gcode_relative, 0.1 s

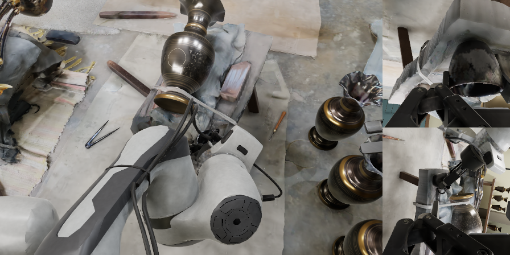R 300 -302 470, -12 90 -42, -10 41 91, 86. L 322 -22 303, 68 19 -71, -31 95 -4, 64. Camera 3 -46 899, 51 11 -86, 22 -98 0

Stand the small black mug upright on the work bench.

T1 G91 G1 X0.0 Y0.0 Z0.0 A0.0 B0.0 C0.0 S84.8
T2 G91 G1 X0.0 Y0.0 Z0.0 A0.2 B-0.1 C0.0 S77.7
